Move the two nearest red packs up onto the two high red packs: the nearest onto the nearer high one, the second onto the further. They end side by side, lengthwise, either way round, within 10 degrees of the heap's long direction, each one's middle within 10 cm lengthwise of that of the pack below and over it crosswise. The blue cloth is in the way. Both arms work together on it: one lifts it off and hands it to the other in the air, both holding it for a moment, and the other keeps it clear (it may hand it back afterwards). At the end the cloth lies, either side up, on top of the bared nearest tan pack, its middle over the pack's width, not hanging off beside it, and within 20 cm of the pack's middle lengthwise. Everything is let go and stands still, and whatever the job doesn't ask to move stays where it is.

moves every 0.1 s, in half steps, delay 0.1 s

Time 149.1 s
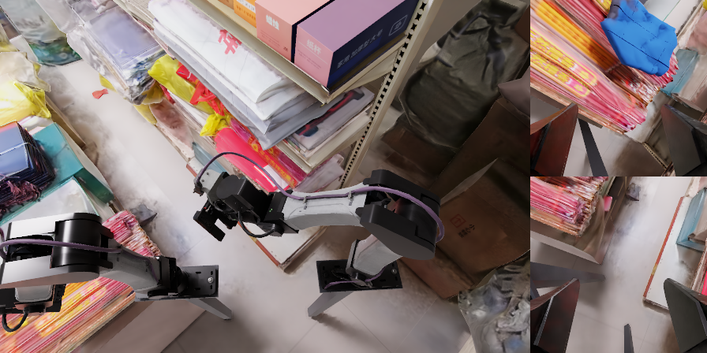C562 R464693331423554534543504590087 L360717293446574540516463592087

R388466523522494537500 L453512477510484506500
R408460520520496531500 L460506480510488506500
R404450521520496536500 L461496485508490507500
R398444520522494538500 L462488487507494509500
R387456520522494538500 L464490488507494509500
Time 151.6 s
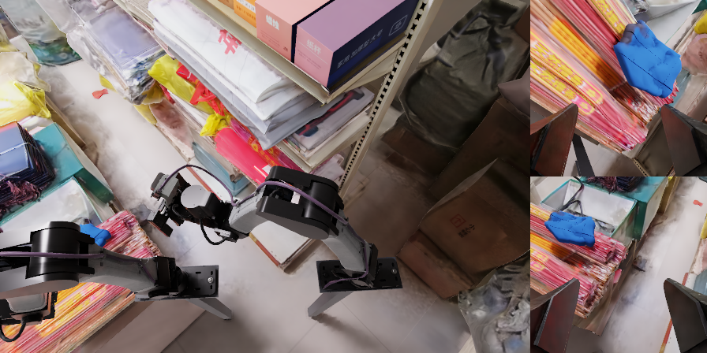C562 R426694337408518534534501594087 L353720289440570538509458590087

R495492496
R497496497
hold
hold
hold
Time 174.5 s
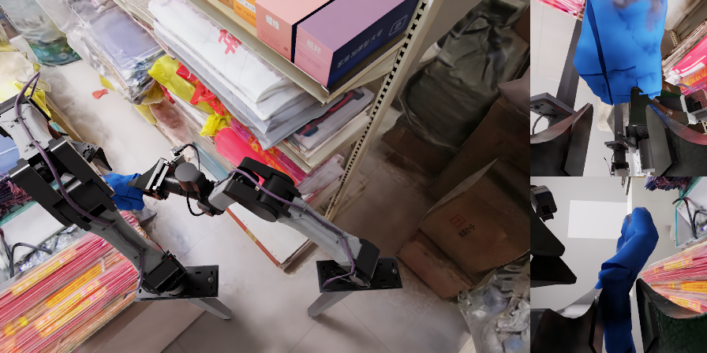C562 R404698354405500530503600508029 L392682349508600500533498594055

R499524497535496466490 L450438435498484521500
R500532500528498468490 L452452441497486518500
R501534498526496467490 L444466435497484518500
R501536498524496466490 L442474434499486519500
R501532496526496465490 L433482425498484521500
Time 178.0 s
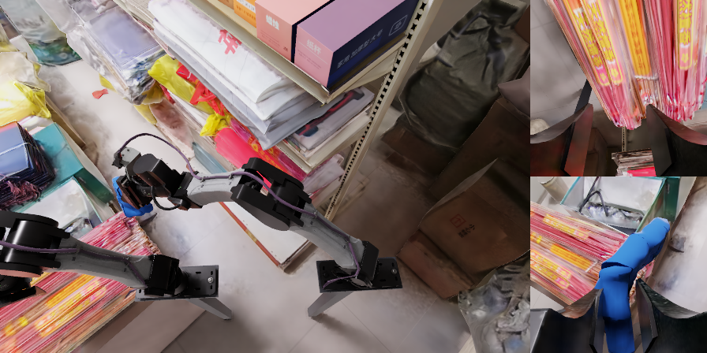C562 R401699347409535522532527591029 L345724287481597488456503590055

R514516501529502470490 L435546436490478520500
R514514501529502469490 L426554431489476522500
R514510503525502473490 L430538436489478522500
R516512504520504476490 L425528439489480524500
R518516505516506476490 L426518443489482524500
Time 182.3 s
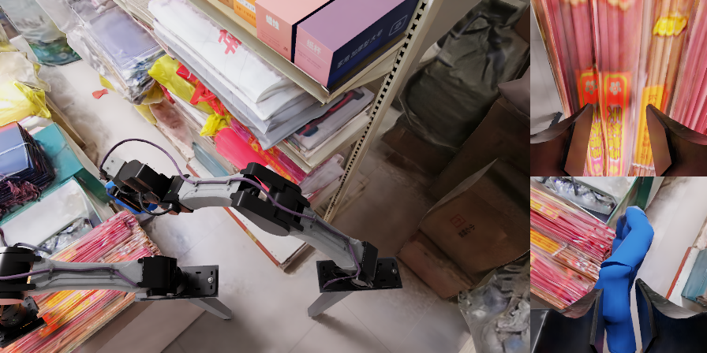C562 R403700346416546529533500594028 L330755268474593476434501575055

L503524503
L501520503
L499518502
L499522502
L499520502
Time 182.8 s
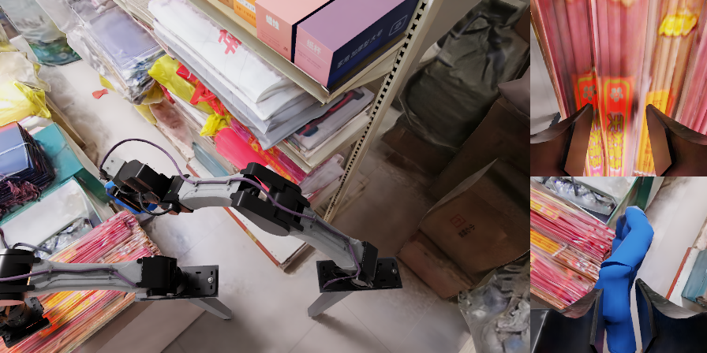C562 R403700346416545529533500594028 L331759268474593476434501575055

L499514504
L497510503
L497510503
L497510501
L497510501
L497510501
L499510502
L499510502
L499510502
L499510502
L500510500
L500510500
L500510500
L499506504
L495504507
L492504510
L491504512
L490504515502500501496
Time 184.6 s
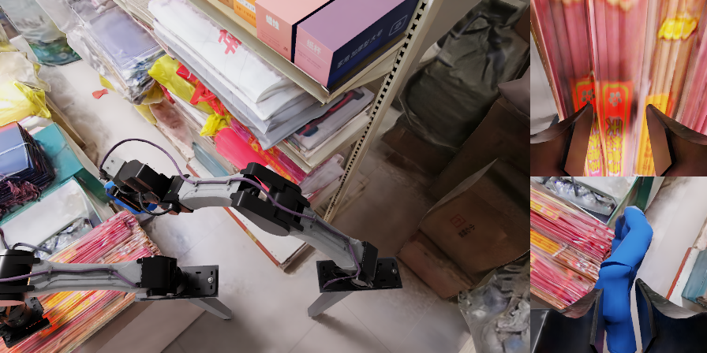C562 R403700346416545530533500594028 L330760268474593475434501575055

L491504518
L492506521
L494508521
L496514520
L497520518
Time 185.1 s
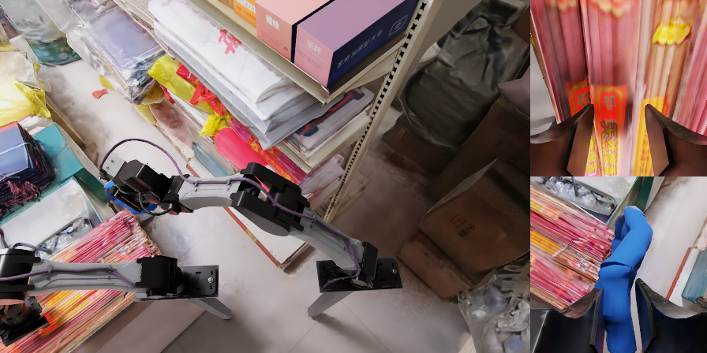C562 R403700346416545530533500594028 L328760268474593474434503575053

L496520520
L497526518506500502500
L498530516506500502500
L500530517507500503500
L500532517507500503500
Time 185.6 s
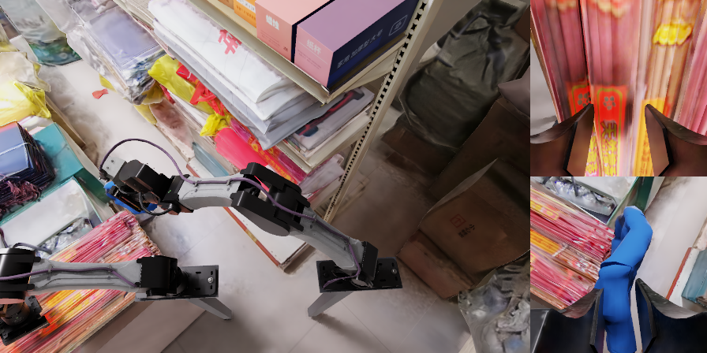C562 R403700346416545530533500594028 L328760268475593472434505575053

L501536515507500503500
L501536515507500505500
L501536515507500505500
L501536515509500505500
L500534517509500505500
L500536517509500505500
L501536515509500505500
L500536517509500505500
L501536515509500505500
L501536515509500505500
L501536515509500505500
L501536515509500505500
L500536517509500505500
L500536517509500505500
L499524514509500505500
L497512514509500505500
L494506515509500505500
L493500517509500505500
L492500521509500504500
L489500522507500505500
L486500525509500505500
L483500528509500505500
L482500530507500505500
L481502531507502503500
L484502530507502503500
L489502528509502504500
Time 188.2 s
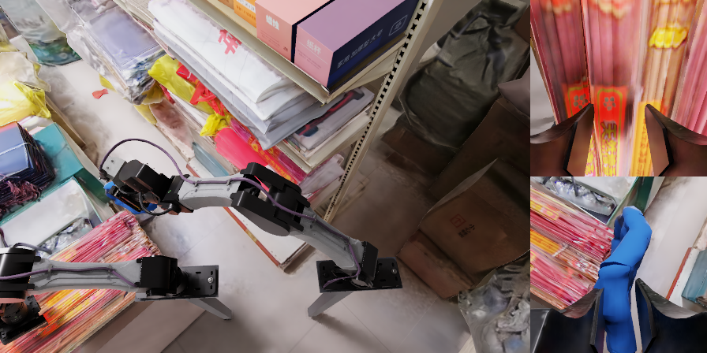C562 R403700346416545530533500594028 L327760268475593472434505575053

L494502526509502504500
L496502526509502504500
L496502526509502504500
L496502526509502504500
L497502525509502504500
L497502525509502504500
L497502525509502504500
L497502525509502504500
L495502524509502504500
L497502525509502504500
L497502525509502504500
L494502528509502504500
L492502531509502504500
L490502532509502504500
L489502534509502504500
L489502534508502501500
L490502531508502501500
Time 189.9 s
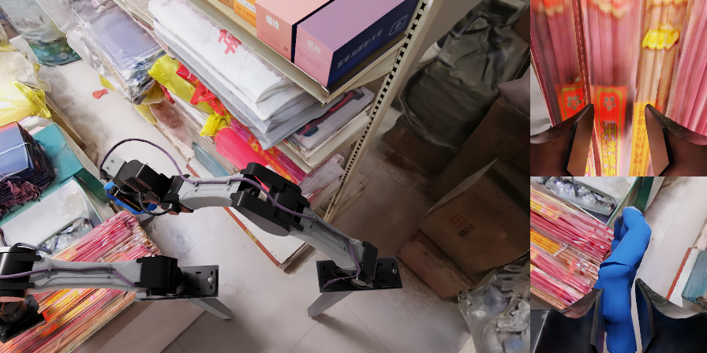C562 R403700346416545530533500594028 L325760270474592472433504574053

L497504525508502501500
L502506518507502498500
L508508514507502498500
L509512510507502498500
L512516509507502498500
L512522507507502498500
L512526507507502498500
L515530506507502498500
L515536506507502498500
L515538506507502498500
L515536506507502498500
L515536506507502498500
L515536506507502498500
L515536506507502498500
L515536506507502498500
L515536506507502498500
L515536506507502498500
L515536506507502498500
L515536506507502498500
L515536506507502498500
L515536506507502498500
L515536506507502498500
L515536506507502498500
L514520503507502498500
L512504502507502498500
L517498500507502498500
L520492499507500498500
L523492496507500498500
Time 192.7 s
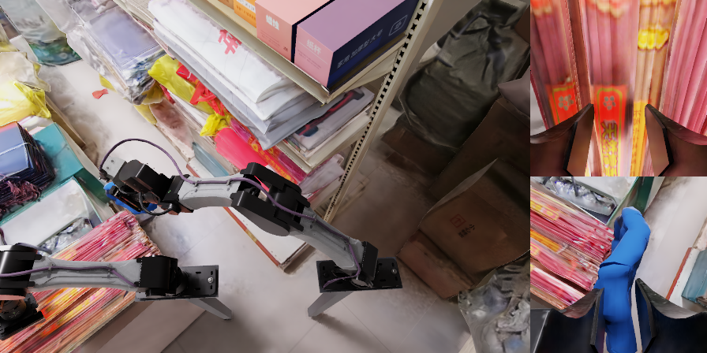C562 R403700346416545530533500594028 L324760271473592472433503575053

L526492495507500498500
L527494498508500497500
L527498496508500495500
L527504496507500494500
L527510496507500494500
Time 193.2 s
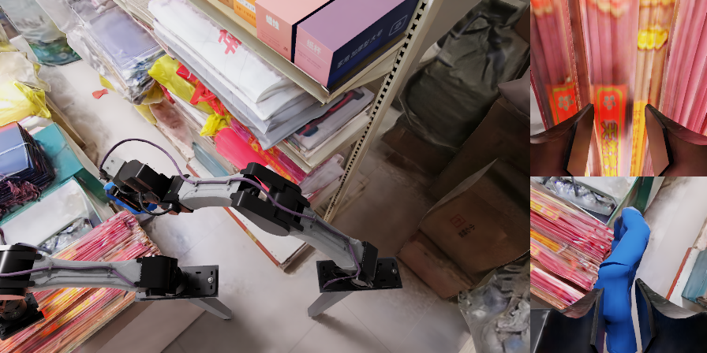C562 R403700346416545530533500594027 L324760271471592472433502575053

L527516496507500494500
L527522496507500494500
L527526496507500494500
L527532496507500494500
L527538496507500494500
L527540496507500494500
L527538498507500494500
L527538498507500494500
L526538495507500494500
L527538496507500494500
L527538498507500494500
L527538496507500494500
L527538496507500494500
L526538495507500494500
L527538498507500494500
L527538498507500494500
L526538495507500494500
L527538496507500494500
L527538496507500494500
L500500500500500500500
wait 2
L502502494
L503494493
L503484493503498499500
L510474491503498497505
L514462491506498496505
L521464489507498494500
L528464489505498493500
L530466488505498493500
L530466488505498493500
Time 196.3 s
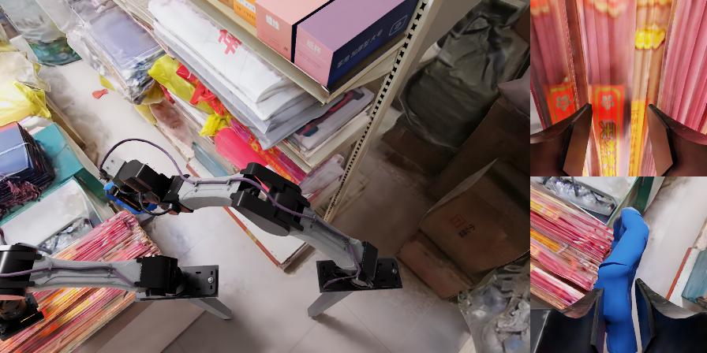C562 R403700346416545530533500594027 L324759271471592473433500575057

L527466487503498493500
L525466486503498493500
L525466486503498493500
L525466486501498492500
L525466486501498492500
L518466486500500494500
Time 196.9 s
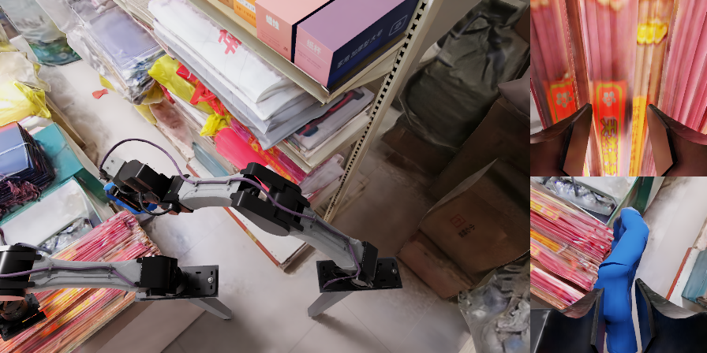C562 R403700346416545530533500594027 L326760272472593476433499574057

L501462487
L490468492
L491482496
hold
L504508500
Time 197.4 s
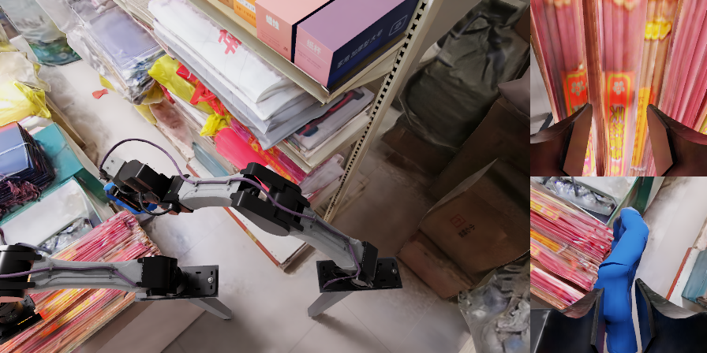C562 R403700346416545530533500594027 L327754270473593476432499574057

L504508500
L503508499
L503508499
L504508501
L504508500
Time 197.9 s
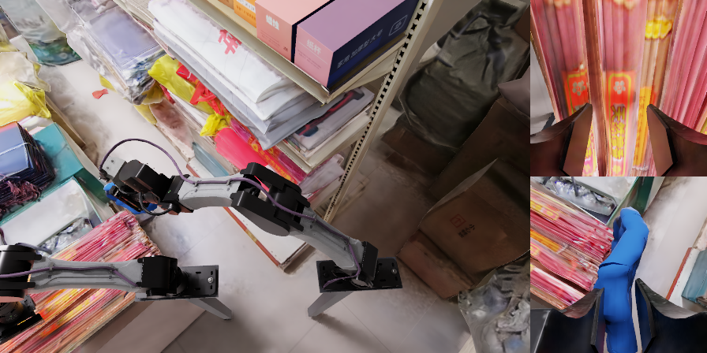C562 R403700346416545530533500594027 L327754270473593476433500574057

L504508500
L504508500
L504508500
L504514500
L504522500
L503534499499498497495
L503544499499498497495
L500546500
L492540499
L480528496497498507500
L474524496498498510500
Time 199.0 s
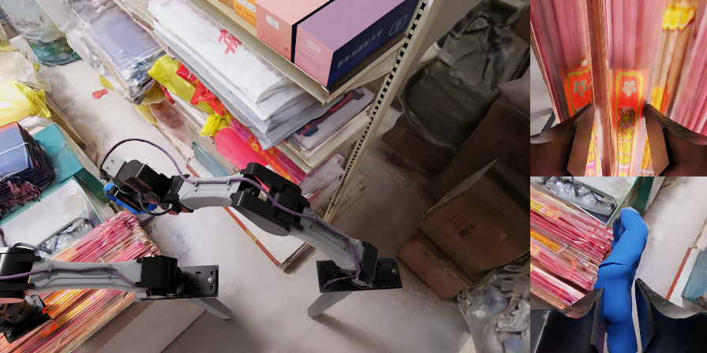C562 R403700346416545530533500594027 L330760270477595477433502574053

L475528497499498508500
L478534496497498507500
L480540496498498506500
L484540496498498506500
L489540496
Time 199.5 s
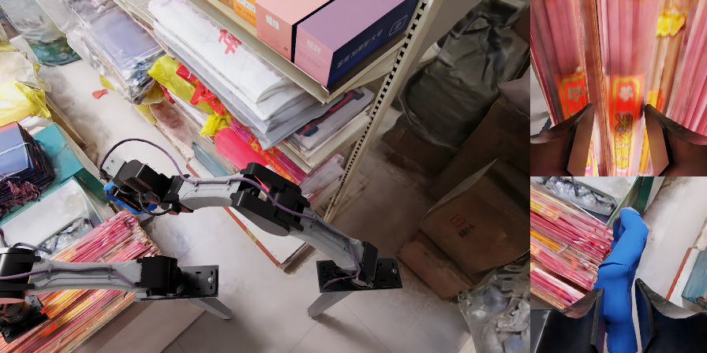C562 R403700346416545530533500594027 L328760271475594477433500575053

L495538496
L491520495
L487510495
L489508496
L491506496
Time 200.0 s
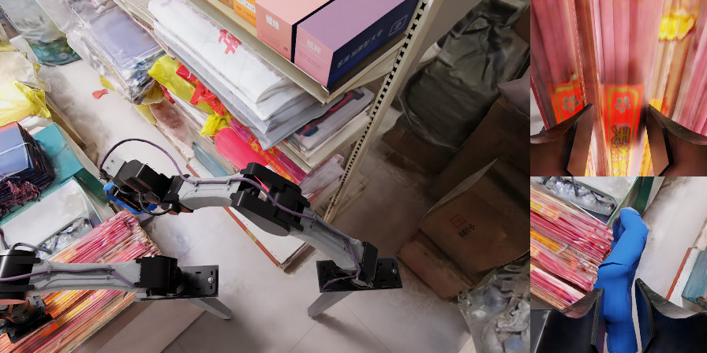C562 R403700346416545530533500594027 L329765270475594477433501574052

L491500496
L492498499
L494498500
L497498501
hold
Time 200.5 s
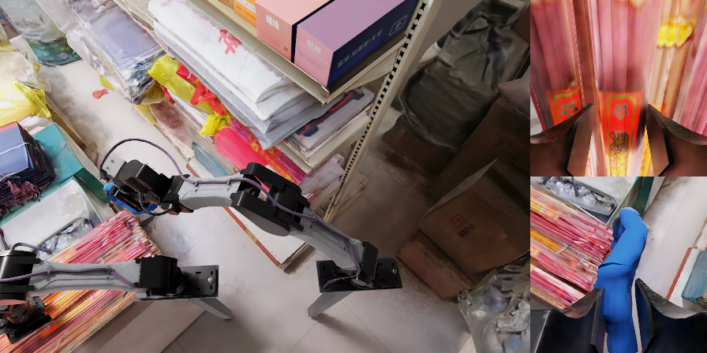C562 R403700346416545529533500594027 L327765270474593476433501574052

hold
hold
L501500503500500500460
L499500502500500500460
L503500499501500498460
L502500501501500498460
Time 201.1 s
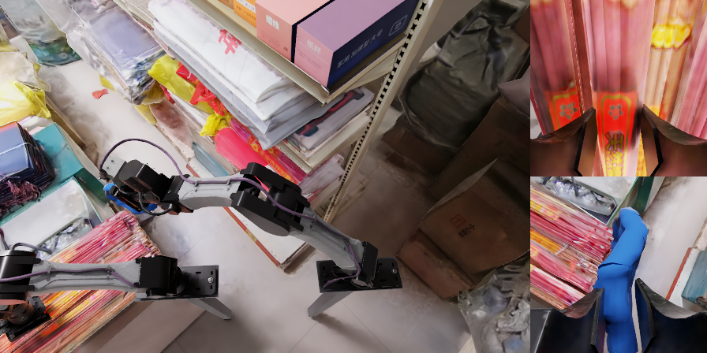C562 R403700346416545529533500594027 L327765270473593476433500574041

L502500501501500498460
L502494501
L502486501
L502468501
L502448501
L500416500
L500386500
L495364502
L481350504500502506490
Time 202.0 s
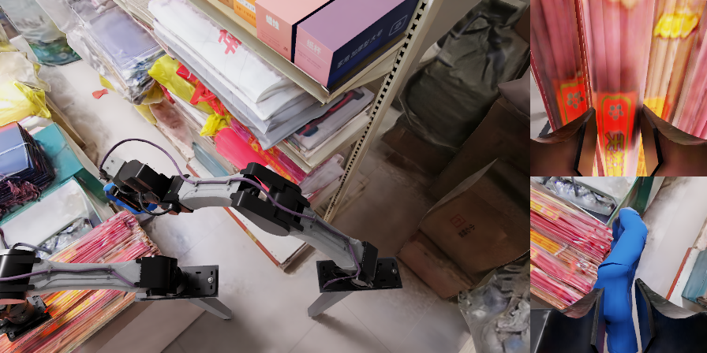C562 R403700346416545529533500594027 L330762270478595476433503574041

L466362510499502513490
L460378519499502513490
L454402529500502511490
L448416540498504510490
L443422542498504512490
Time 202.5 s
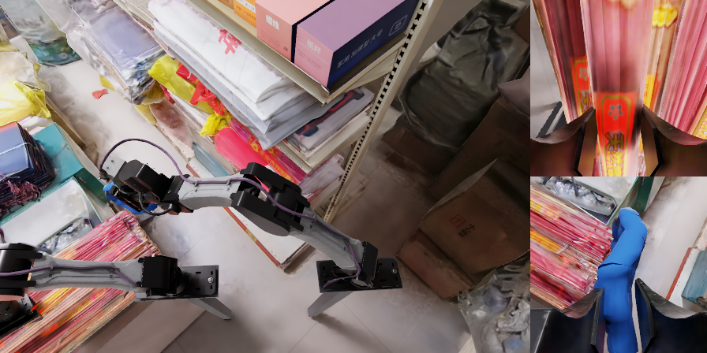C562 R403700346416545529533500594027 L329750272480595476433504574041

L442432538499504514490
L451444526498502512490
L463456518497500507490
L469464514497498507490
L473472515498500506490
